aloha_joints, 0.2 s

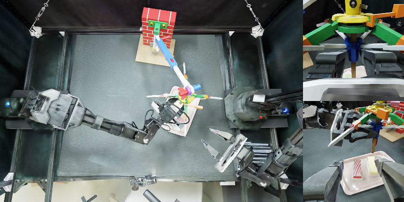R joints 74 7 43 -65 101 143, -137 -230 189, 65 75 -14, 76 -65 2, 43. L joints -17 38 -5 -79 -63 55, 10 -146 155, 68 -73 -12, -73 -68 0, 20. Camera -165 -10 877, 23 -1 -97, -1 -100 1
[-0.293, 0.670, -0.086, -1.379, -1.092, 0.964, 0.32, 1.299, 0.117, 0.752, -1.129, 1.755, 2.503, 0.70]

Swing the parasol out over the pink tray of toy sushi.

[-0.293, 0.676, -0.082, -1.383, -1.079, 0.971, 0.00, 1.299, 0.117, 0.752, -1.129, 1.755, 2.503, 0.71]
